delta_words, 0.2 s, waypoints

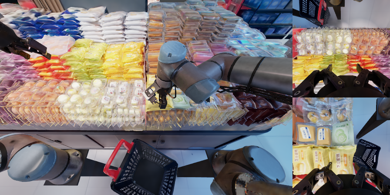R 75 451 337, -1 98 17, 3 17 -98, 82. L -476 244 421, -1 89 46, -100 -1 0, 88. Camera 813, 0 79 62, 100 0 0

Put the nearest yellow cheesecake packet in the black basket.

R up 5 close 1
